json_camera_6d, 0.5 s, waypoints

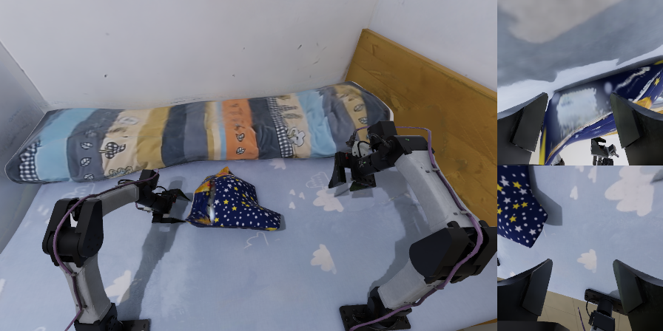R 320 69 728, -36 33 87, 93 16 33, 87. L -274 191 898, 46 45 76, 11 -88 46, 87. Camera 812, 0 -68 -73
{"right": {"position": [0.320, 0.069, 0.728], "rotation": [0.034, -0.930, 0.365, 0.931, 0.162, 0.327], "gripper": 0.087}, "left": {"position": [-0.274, 0.191, 0.898], "rotation": [-0.880, 0.133, 0.456, 0.106, -0.881, 0.461], "gripper": 0.087}}

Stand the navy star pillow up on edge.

{"right": {"position": [0.249, 0.061, 0.787], "rotation": [0.085, -0.885, 0.457, 0.795, 0.337, 0.505], "gripper": 0.087}, "left": {"position": [-0.280, 0.156, 0.886], "rotation": [-0.773, -0.066, 0.631, 0.223, -0.959, 0.172], "gripper": 0.087}}
